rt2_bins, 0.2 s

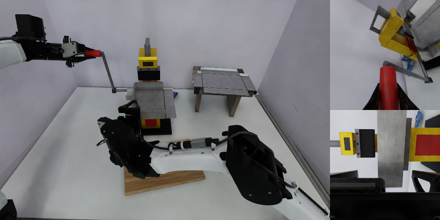R 342 109 194, 100 -6 -4, -4 -1 -100, 95. L 525 289 331, 49 -83 -25, -50 -4 -87, 24. Camera -85 3 589, 75 0 -66, 1 -100 1

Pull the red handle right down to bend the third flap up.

0 128 128 127 128 128 128 1 128 128 129 128 128 129 255
